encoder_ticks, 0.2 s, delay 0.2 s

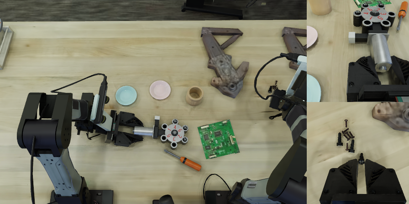R joints -27 89 49 -16 4 -10, 337 -442 42, 46 -33 -82, -37 -92 16, 12. L joints -1 114 42 -31 72 103, 229 65 14, -8 -95 -30, -100 8 1, 29. Camera -14 7 893, 38 1 -93, 1 -100 -1
1736,3059,2605,1871,2099,1937,12,2040,3349,2527,1697,2869,3225,29

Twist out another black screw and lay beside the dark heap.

1718,3119,2571,2079,2049,2044,0,2040,3349,2527,1697,2869,3225,0
